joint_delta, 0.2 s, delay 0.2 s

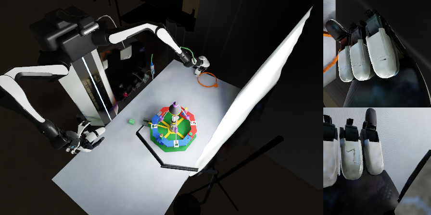R joints -60 -27 52 62 -40 13, 277 -218 125, 50 82 -29, 20 22 96, 91, tips 35 125 70, 36 9 77, 23 74 8, 39 72 -5, 53 72 -17. L joints 72 -63 106 31 42 -52, 366 633 14, 33 -3 -94, 11 99 0, 38, tips 30 -104 73, 31 -40 76, 20 -74 9, 32 -73 -5, 47 -73 -20. Camera 792 -290 1024, -36 40 -84, 74 67 0

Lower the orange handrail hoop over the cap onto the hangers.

R500500500500500500504t500499500i500501500 L501494505496499503462t501509498i500490497r500500500
